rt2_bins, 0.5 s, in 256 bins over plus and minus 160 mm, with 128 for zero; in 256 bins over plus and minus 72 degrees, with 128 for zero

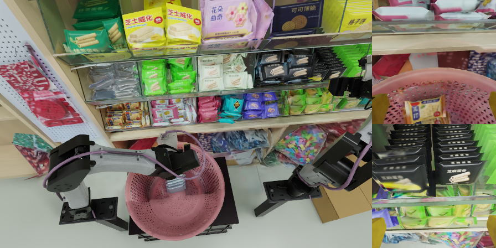R 272 -571 302, 84 -1 -55, -1 -100 -1, 94. L 192 63 86, 79 -4 -62, -3 -100 3, 94. Camera -193 26 846, 54 -3 -84, -9 -100 -2

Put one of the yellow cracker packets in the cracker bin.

0 128 128 128 128 128 128 0 110 125 82 128 142 128 0
